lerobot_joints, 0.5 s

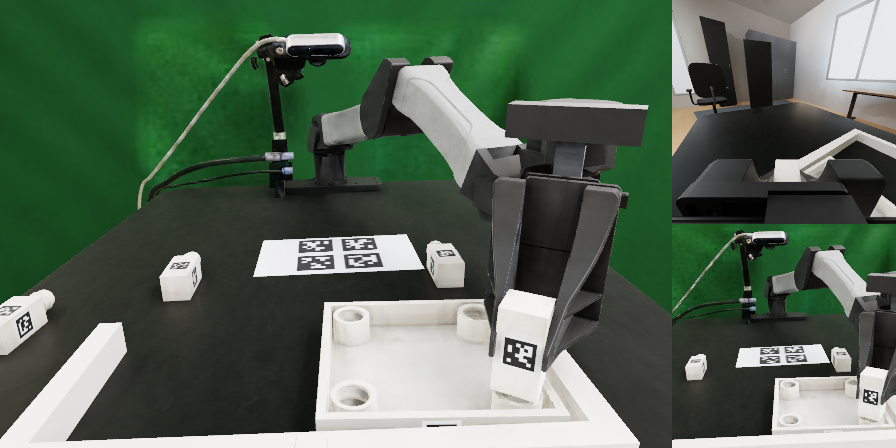R joints 20 168 142 25 52 0, 705 109 70, 84 -54 -2, -54 -84 2, 27. Camera 982 -15 251, -95 2 -31, 3 100 -3
{"j1.pos": 19.7, "j2.pos": 168.1, "j3.pos": 141.7, "j4.pos": 24.8, "j5.pos": 52.5, "j6.pos": -0.1, "grip.pos": 36}

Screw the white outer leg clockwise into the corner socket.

{"j1.pos": 20.2, "j2.pos": 168.7, "j3.pos": 142.4, "j4.pos": 24.9, "j5.pos": 55.6, "j6.pos": 0.0, "grip.pos": 19}
